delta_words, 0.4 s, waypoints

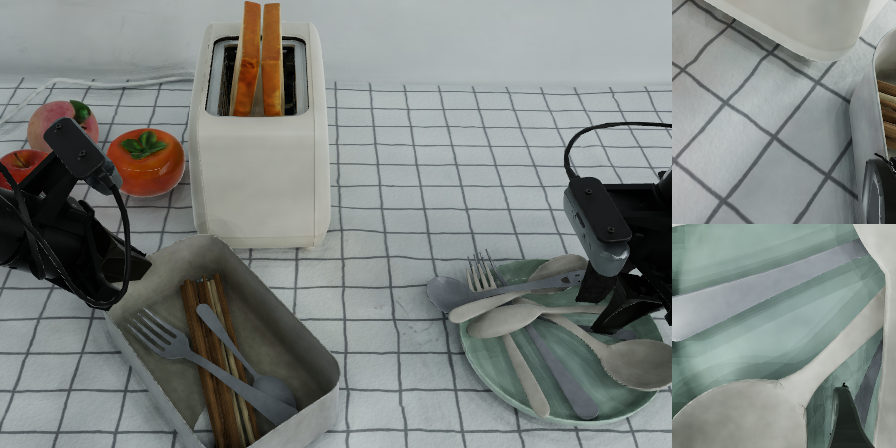R 250 486 415, -29 96 -4, -11 0 99, 30. L -173 464 438, 53 74 41, 62 -1 -78, 2. Camera 520, 2 68 73, 100 -2 0

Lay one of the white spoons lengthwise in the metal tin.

R down 1 tipaway 0 close 3 L right 0 tipaway 0 close 2
